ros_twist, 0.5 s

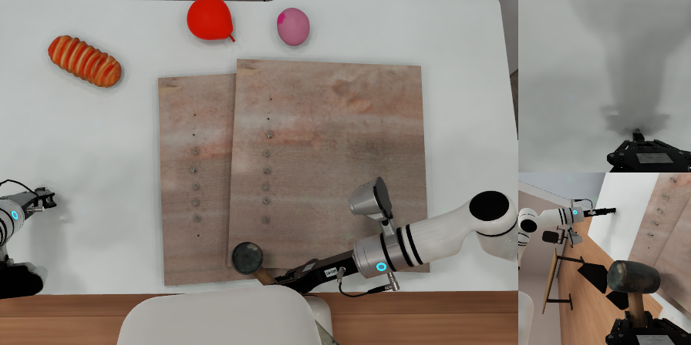R 136 -63 106, -26 85 -47, 34 -37 -86, 24. L 306 353 10, 43 3 -90, -7 100 0, 1. Camera 144 -11 881, 22 -3 -98, -2 -100 3

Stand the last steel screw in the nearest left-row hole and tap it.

right_twist: {linear: {x: 0.000, y: 0.000, z: 0.000}, angular: {x: 0.00, y: 0.00, z: 0.00}}
right_gripper: {position: 0.000}
left_twist: {linear: {x: -0.001, y: -0.001, z: 0.026}, angular: {x: -0.03, y: 0.01, z: 0.02}}
left_gripper: {position: 0.000}
